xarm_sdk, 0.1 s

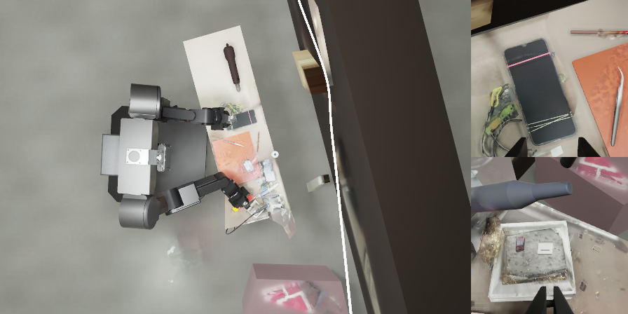R 545 -226 42, 58 -57 -58, -69 -72 1, 4. L 428 182 171, 58 0 -81, 0 -100 0, 31. Base. Camera 413 13 2005, 3 0 -100, 100 5 3
right.set_servo_cartesian([545.2, -226.3, 42.2, 179.2, -54.8, -43.3])
right.set_gripper_position(36)
left.set_servo_cartesian([427.9, 182.4, 171.0, 180.0, -35.7, 0.0])
left.set_gripper_position(265)
base.move(0.0, 0.0, 0.0)

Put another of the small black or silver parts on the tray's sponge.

right.set_servo_cartesian([548.0, -224.8, 43.6, 180.0, -55.2, -43.4])
right.set_gripper_position(0)
left.set_servo_cartesian([427.9, 182.2, 171.0, 179.9, -35.7, 0.0])
left.set_gripper_position(272)
base.move(-0.1, 0.1, 0.0)
